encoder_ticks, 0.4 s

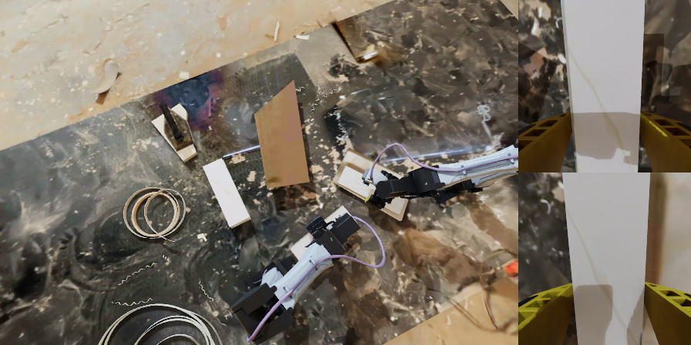R joints 74 98 55 -34 10 37, 120 -87 37, 24 18 -96, 58 -81 -1, 79. L joints -77 70 42 -48 1 1, 52 175 81, 5 -24 -97, -98 -20 0, 79. Camera 114 395 1023, 25 -11 -96, -42 -91 0
2890,3161,2679,1664,2165,2472,79,1175,2842,2522,1502,2055,2065,79

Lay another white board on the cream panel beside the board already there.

2887,3149,2662,1681,2180,2477,38,1005,2969,2474,1725,2054,2061,37
